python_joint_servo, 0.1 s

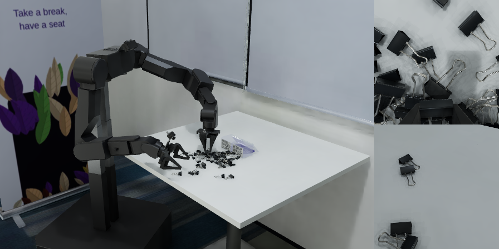R joints 4 5 -1 -105 -5 0 32, 447 -230 69, 94 0 -34, 0 -100 0, 99. L joints 68 -12 -90 63 62 -32 -65, 489 -6 44, 3 -15 -99, -100 -6 -2, 24. Camera 987 -1670 802, -32 88 -34, 94 34 0
right.servo_j([0.066, 0.085, -0.022, -1.837, -0.089, 0.002, 0.554])
right.gripper.move(0.099)
left.servo_j([1.183, -0.214, -1.569, 1.102, 1.090, -0.556, -1.126])
left.gripper.move(0.024)

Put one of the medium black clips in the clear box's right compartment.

right.servo_j([0.060, 0.084, -0.021, -1.838, -0.088, 0.001, 0.559])
left.servo_j([1.195, -0.266, -1.520, 1.124, 1.129, -0.451, -1.142])
left.gripper.move(0.020)
